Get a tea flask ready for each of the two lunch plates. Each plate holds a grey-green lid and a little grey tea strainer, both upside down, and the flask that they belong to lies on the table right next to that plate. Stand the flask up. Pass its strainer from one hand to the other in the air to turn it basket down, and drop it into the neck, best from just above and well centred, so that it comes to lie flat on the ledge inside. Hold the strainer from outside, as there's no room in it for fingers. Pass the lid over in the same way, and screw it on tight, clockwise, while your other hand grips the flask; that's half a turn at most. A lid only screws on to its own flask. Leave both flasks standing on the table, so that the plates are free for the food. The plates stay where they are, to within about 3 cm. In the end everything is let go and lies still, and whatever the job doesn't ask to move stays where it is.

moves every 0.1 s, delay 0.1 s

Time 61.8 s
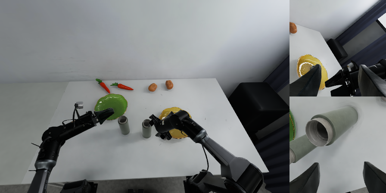C550 R514665326463590523566542438056 L468623332583506555541426447046

R532534489502500474500
R531533490502499474500
R531532491502498474500
R530532491503498474500
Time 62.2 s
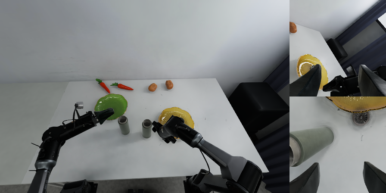C550 R524676325490595528577525442056 L468623332583506555541426447046

R529532492503497474500
R529532493504496474500
R522532499503496479500
R516530503502497485500
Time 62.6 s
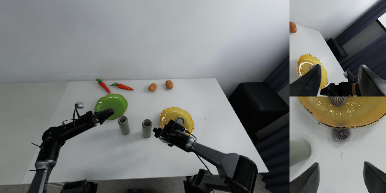C550 R532685323510594533584509447056 L468623332583506555541426447046

R510526505502498490500
R506521505502499493500
R503518504501500495500
R502515504501500497500
